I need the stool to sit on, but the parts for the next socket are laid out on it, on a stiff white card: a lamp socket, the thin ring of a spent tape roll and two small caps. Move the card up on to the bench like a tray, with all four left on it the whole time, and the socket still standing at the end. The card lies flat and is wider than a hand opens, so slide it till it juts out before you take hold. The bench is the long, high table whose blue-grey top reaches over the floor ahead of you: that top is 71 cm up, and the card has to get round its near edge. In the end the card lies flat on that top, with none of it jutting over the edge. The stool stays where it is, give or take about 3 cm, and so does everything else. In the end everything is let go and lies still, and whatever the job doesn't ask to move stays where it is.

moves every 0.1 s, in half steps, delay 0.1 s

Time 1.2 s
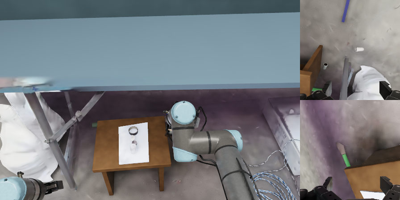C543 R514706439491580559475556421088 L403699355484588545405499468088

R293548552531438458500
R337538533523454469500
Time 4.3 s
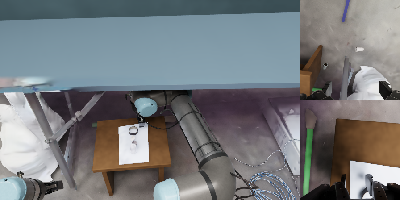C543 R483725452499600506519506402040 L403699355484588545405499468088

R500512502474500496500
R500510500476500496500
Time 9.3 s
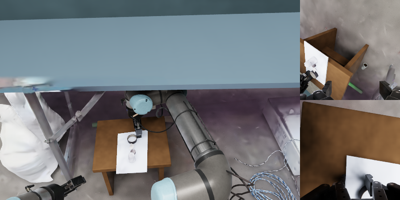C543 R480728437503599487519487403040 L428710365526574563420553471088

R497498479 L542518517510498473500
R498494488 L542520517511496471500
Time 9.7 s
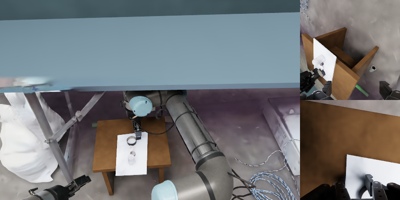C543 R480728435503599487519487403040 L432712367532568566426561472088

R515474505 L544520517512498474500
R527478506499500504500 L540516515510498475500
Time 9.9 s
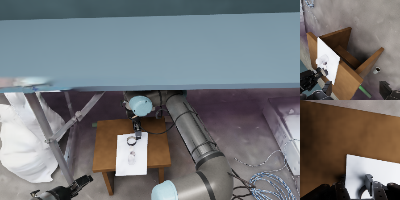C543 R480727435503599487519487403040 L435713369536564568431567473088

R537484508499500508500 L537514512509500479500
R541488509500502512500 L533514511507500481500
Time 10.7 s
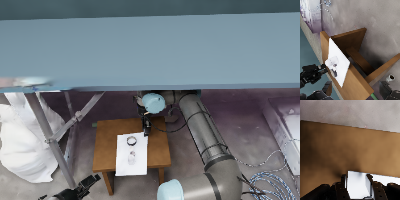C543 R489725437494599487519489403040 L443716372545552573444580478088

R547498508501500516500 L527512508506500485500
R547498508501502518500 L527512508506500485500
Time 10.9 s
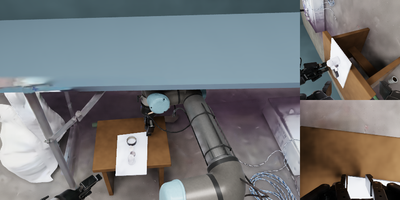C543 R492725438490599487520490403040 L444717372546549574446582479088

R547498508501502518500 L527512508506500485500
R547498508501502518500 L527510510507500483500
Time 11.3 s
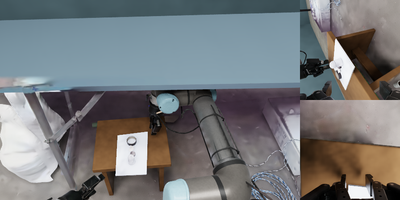C543 R498725439483598488520491402040 L447718373549544575452586481088

R547498510501500516500 L525510510505498485500
R547498508501500516500 L525512508505500485500
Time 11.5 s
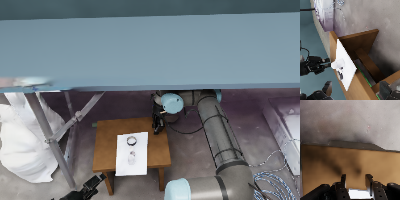C543 R500725440480597488520492402040 L448719374550542576454587482088

R547496508501502516500 L525512510505500485500
R547496508501502516500 L525512508506500485500
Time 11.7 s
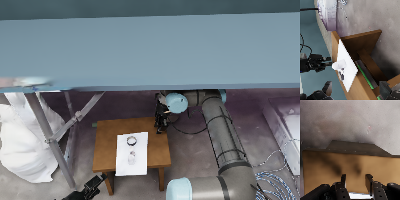C543 R503725441476596488520493402040 L450720375551539576458589483088

R547496508501502518500 L527512508507500483500
R547494508501502518500 L527512508507498483500
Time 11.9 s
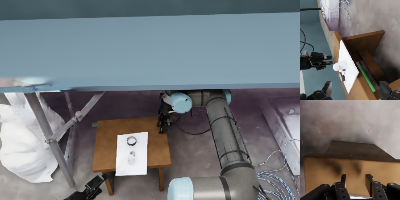C543 R506725441473596489520494402040 L452720375552536577461591484088

R547494508501502518500 L527510508507498483500
R547494508501500518500 L527510510506498485500
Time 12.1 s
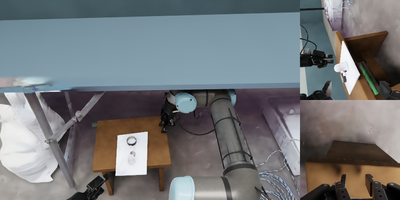C543 R509724442469595489520495402040 L453721376554533578464592485088

R547494508501500516500 L525510510506498485500
R545488507501500516500 L529512511507500483500
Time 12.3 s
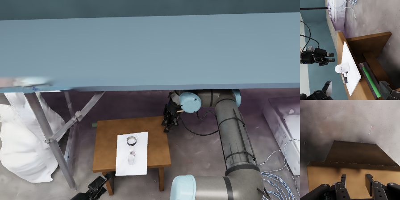C543 R512724442466593490520496402040 L455722376554530578467593486088

R543484507502502514500 L532514513507500479500
R539480506502502512500 L534516514509500479500
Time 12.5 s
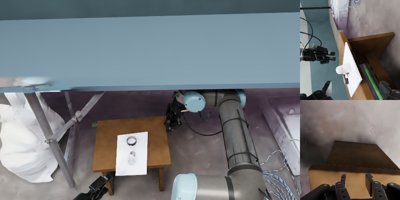C543 R515724443463592490520497402040 L456722377555527579470595488088

R538478506500502512500 L534516514510498477500
R534476505500500510500 L533514511509498479500
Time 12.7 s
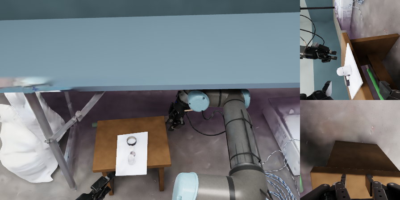C543 R517723444460591490520498402040 L458723378556523579475596490088

R532476505500500510500 L531512511507498481500
R524482504501500508500 L523510508505500485500
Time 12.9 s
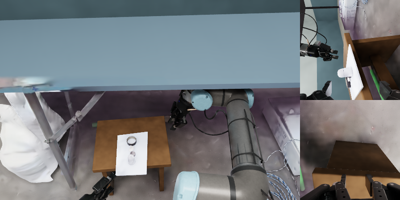C543 R519721444458590490519499402040 L460724379557519580479597491088

R516488501 L521508507504500486500
R508494499 L519508507504500486500
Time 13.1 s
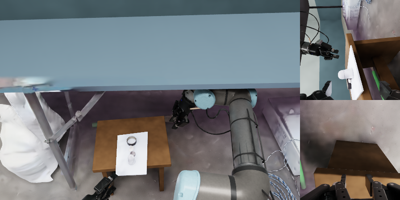C543 R521720444457590491520499402040 L462725379557516580482598493088

R504496499 L519508507506500487500
L519508507506498489500
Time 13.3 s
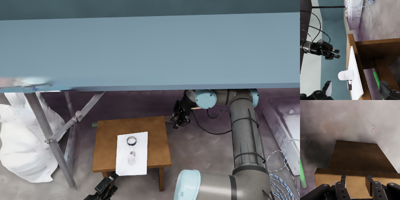C543 R522720444456589491520499402040 L463725380558514581485599493088

L519508507506498489500
L517508505504498488500
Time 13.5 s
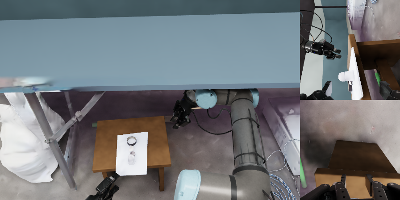C543 R522720444456589491519499402040 L464725380558511581488599495088

L517508505504500490500
L515508505504500490500
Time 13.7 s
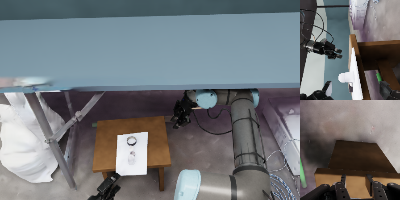C543 R522720444455589491519499402040 L465726381557509581490599496088

L514506504503500492500
L512506504503500492500
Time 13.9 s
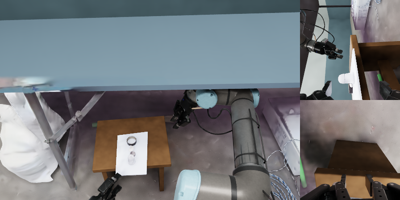C543 R522719444455589491519499402040 L466726381558508581492600496088

L512504504503500494500
L510504504501500494500
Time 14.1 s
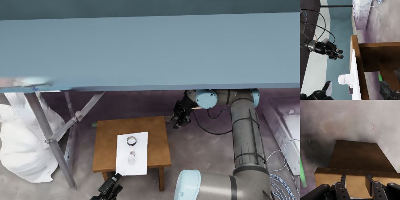C543 R522719444455589491519499402040 L467727381558506581493600497088

L510504504
L508502503501500494500
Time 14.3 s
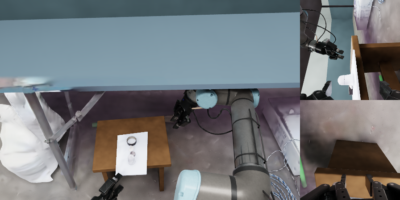C543 R522719444455589491519499402040 L467727381558505581494600497088

L508502503
L508502503503500494500
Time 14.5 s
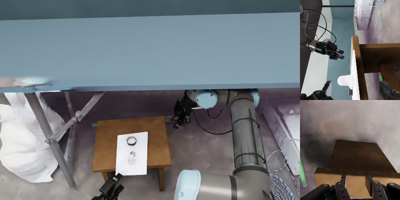C543 R522719444455589491519500402040 L468727382558505581495600497088

L508502503
L508502503
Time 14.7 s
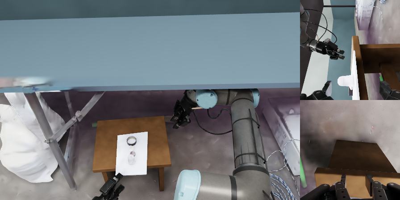C543 R522719444455589491519499402040 L468727382558504582497600498088

L508502503503500496500
L508502503
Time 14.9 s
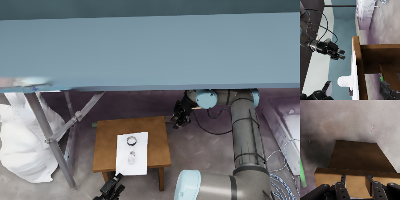C543 R522719444455589491519499402040 L468728382558503582497600499088

L508502503501500494500
L508502503
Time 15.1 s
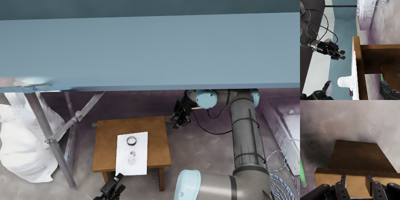C543 R522719444455589491519500402040 L469728382558502582498600499088

L506502503
L504502503
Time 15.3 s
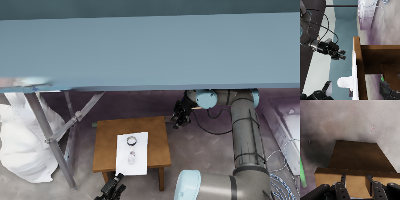C543 R522719444455589491519500402040 L469728382558501582499600499088

hold
hold
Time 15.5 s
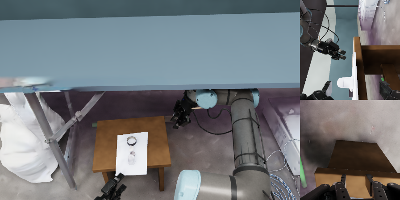C543 R522719444455589491519500402040 L469728382558501582500600499088

hold
hold
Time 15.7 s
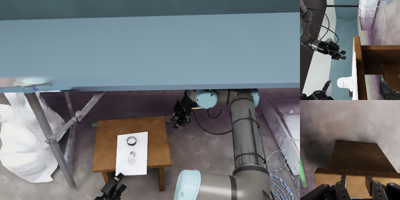C543 R522719444455589491519500402040 L469728383558501582500600499088

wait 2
L509500509502500500460
L515500519502502500460
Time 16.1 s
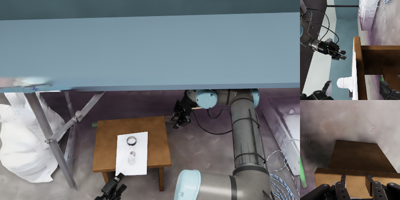C543 R522719444455589491519500402040 L470728383558501582500600499088

L522502528502504500460
L525502532
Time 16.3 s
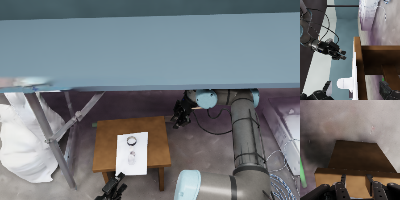C543 R522719444455589491519499402040 L470728384558500581500600499079

L527504535500506500460
L527504535500506500463
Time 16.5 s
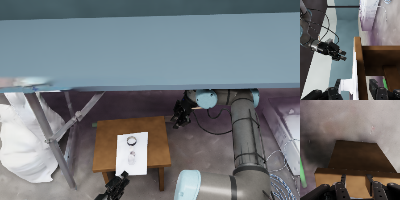C543 R522719444455589491519499402040 L471728385558500581500600500056

L525502532500504500472
L519502523500504500472
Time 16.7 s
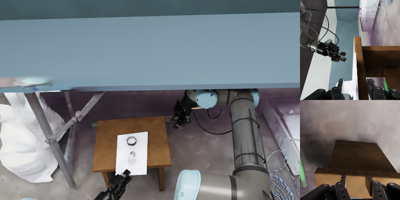C543 R522719444455589491519499402040 L473728388560500580500600500040

L517502521500504500487
L515502521
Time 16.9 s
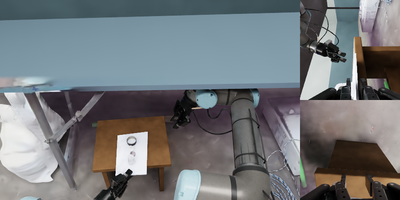C543 R522719444455589491519499402040 L475728389560500580500600500019

L512502516
L510502512
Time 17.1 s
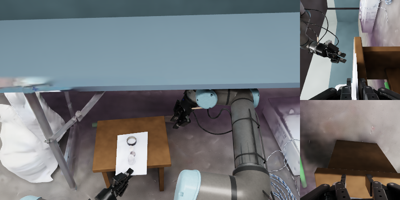C543 R522719444455589491519499402040 L476728390561500579500600500019

L509502509
L505502505498500500481
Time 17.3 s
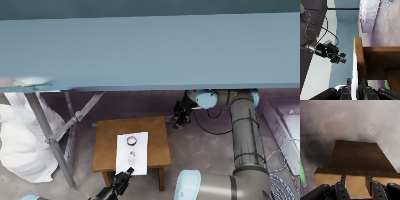C543 R522719444455589491519499402040 L476728391561500579500600500019

L503502505498500500481
L502500502498500500481
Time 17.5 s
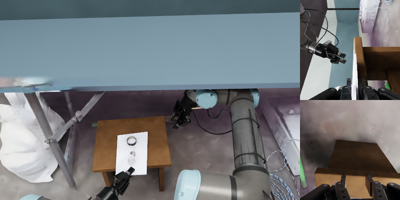C543 R522719444455589491519499402040 L477728392561500579500600500019

hold
L500500500500500500495
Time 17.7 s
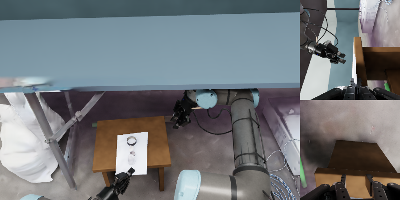C543 R522719444455589491519499402040 L477729392561500579500600499005

L500498500500500500495
L500498500500500500495
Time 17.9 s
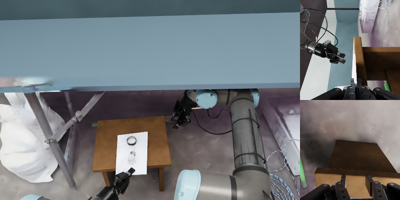C543 R522719444455589491519499402040 L477729392561500579500600499005

hold
hold
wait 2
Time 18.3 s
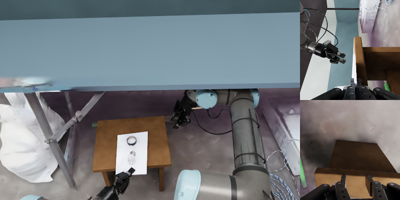C543 R522719444455589491519499402040 L477729392561500579500600499005

L500496500
L500492500
L501480496
L500470490
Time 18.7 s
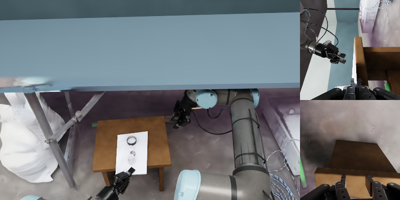C543 R522719444455589491519499402040 L477728392561500579500600499005

L500464486
L501460484
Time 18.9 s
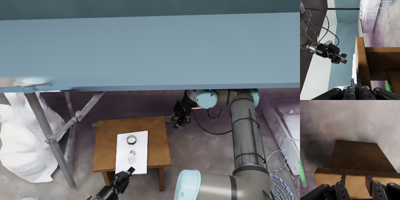C543 R522719444455589491519499402040 L477726392561500579500600499005

L500470486
L502480490
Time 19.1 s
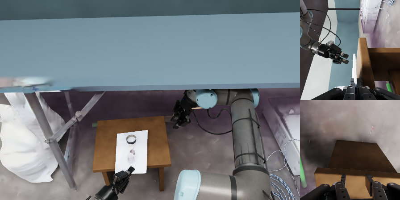C543 R522719444455589491519499402040 L477724391561500579500600499005

L501488494
L501496496
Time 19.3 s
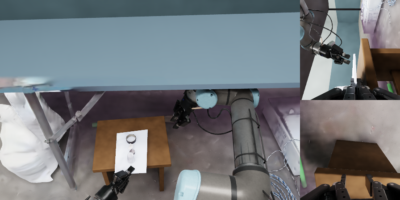C543 R522719444455589491519499402040 L477722390561500579500600499005

L500498498
hold
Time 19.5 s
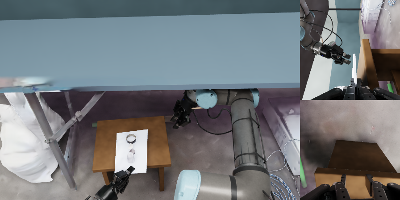C543 R522719444455589491519499402040 L477722390561500579500600499005

hold
hold
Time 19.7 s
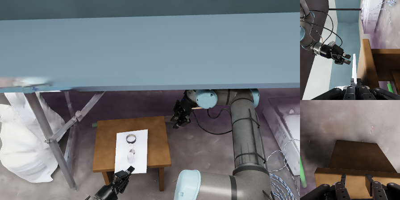C543 R522719444455589491519499402040 L477722390561500579500600499005

hold
L500498502
L505488505500502500495
L511470508502506500495
L517448509502510500495
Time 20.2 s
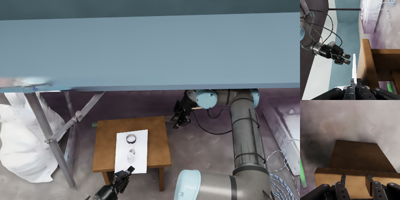C543 R522719444455589491519499402040 L477722390561501579500600499005

L523424510502512500495
L525398508500514500495
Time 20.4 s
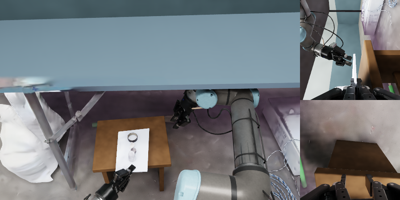C543 R522719444455589491519499402040 L478719390563500578500600499005

L528374504500518500495
L529350495500520500495
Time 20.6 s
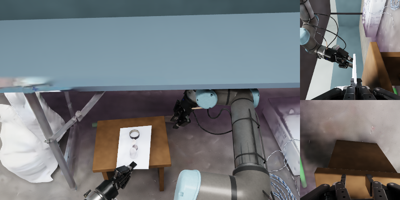C543 R522719444455589491519499402040 L480713391565500576500600499005

L527328480500522500495
L524308463500524500495
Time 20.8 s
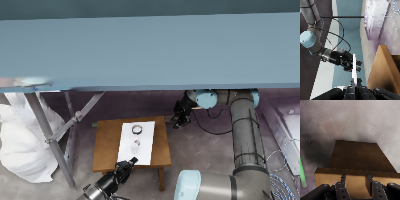C543 R522719444455589491519499402040 L482705391568500573500600499005

L519294442500526500495
L515284421500526500495
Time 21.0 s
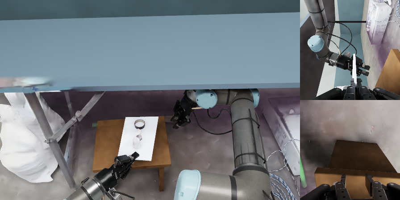C543 R522719444455589491519499402040 L484694389572500569500600499005

L508278400500526500495
L503280379500526500495
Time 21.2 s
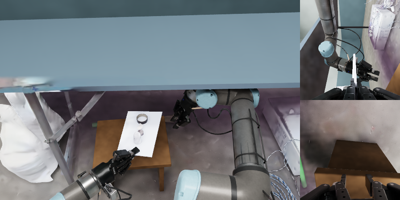C543 R522719444455589491519499402040 L485681385576500565500600499005

L498288362500524500495
L493300351500524500495
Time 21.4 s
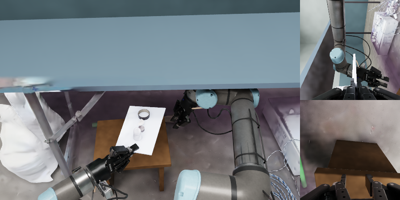C543 R522719444455589491519499402040 L486668379579501561500600499005

L490318345500522500495
L490340348500520500495
